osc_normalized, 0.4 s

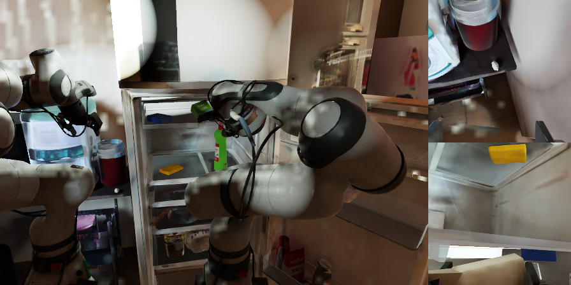R 424 -156 572, 66 64 -38, -70 71 -3, 72. L 352 303 518, 50 -1 -87, 0 -100 2, 89. Camera -643 -238 812, 95 4 -30, 5 -100 0

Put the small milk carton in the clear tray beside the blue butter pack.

[0.129, 0.167, 0.017, 0.146, 0.009, -0.103, 0.24, 0.000, 0.000, 0.000, 0.000, 0.000, 0.000, -0.99]
